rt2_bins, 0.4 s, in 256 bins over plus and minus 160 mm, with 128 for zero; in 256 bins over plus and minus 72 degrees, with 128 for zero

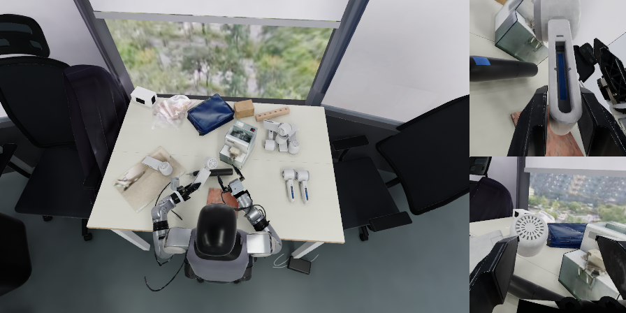R 322 0 163, 82 54 17, 53 -84 13, 70. L 278 123 103, 65 -76 -1, -50 -44 75, 20. Camera -177 -44 1176, 49 1 -87, 6 -100 2

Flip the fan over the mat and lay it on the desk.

0 128 127 127 127 128 128 26 131 108 126 120 127 118 255
